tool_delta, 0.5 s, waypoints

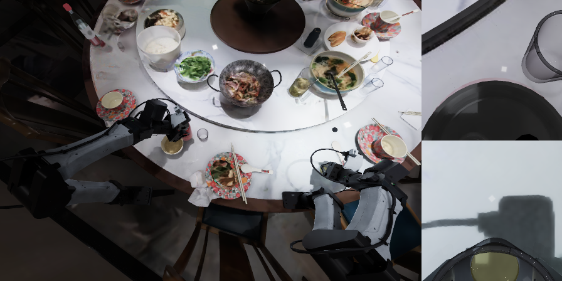R 500 667 79, 9 91 41, 93 6 -35, 51. L -142 631 262, 56 79 27, 48 -4 -87, 57. Camera 718, -3 95 31, 100 3 0

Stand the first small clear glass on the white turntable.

R575462454493506498492 L577441451509506495495
